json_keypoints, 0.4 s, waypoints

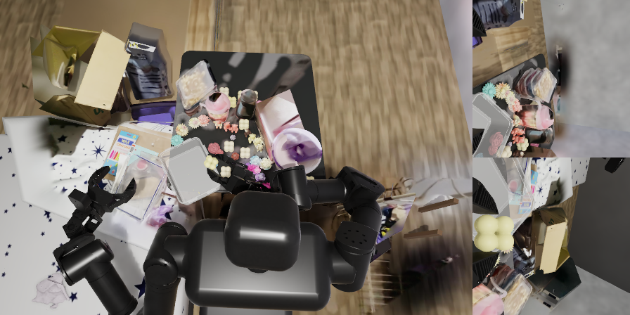R 305 141 194, 53 77 -34, 83 -41 36, 44. L 264 436 218, 89 -37 -26, -38 -93 1, 94. Camera -1 47 1177, 32 2 -95, 4 -100 -1
{"right": {"points": [240.8, 48.4, 235.3, 278.2, 154.5, 182.6, 331.5, 127.9, 205.9]}, "left": {"points": [156.9, 480.4, 249.2, 242.6, 383.4, 218.7, 285.8, 489.3, 218.0]}}

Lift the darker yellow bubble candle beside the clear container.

{"right": {"points": [273.1, 108.2, 258.7, 319.9, 218.1, 232.1, 355.7, 198.4, 256.4]}}
